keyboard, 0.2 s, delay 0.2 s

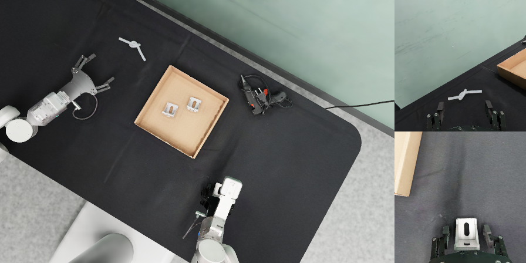R 65 868 -115, 18 87 47, 93 0 -36, 58. L -267 808 232, 74 13 66, 59 35 -73, 70. Camera 889, 0 100 7, 100 0 0

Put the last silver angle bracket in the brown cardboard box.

R> x56
